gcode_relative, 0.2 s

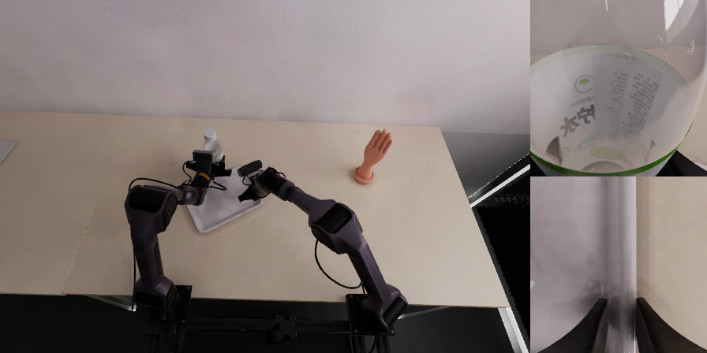R 390 64 19, 27 17 -95, 54 -84 0, 20. L 498 228 78, 93 -15 -34, -16 -99 0, 59. Camera -113 28 951, 53 1 -85, 6 -100 3

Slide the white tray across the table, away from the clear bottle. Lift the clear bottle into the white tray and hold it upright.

T1 G91 G1 X0.3 Y-0.2 Z0.5 A0.0 B-0.2 C0.0 S13.8
T2 G91 G1 X0.0 Y0.0 Z0.0 A0.0 B0.0 C0.0 S52.9
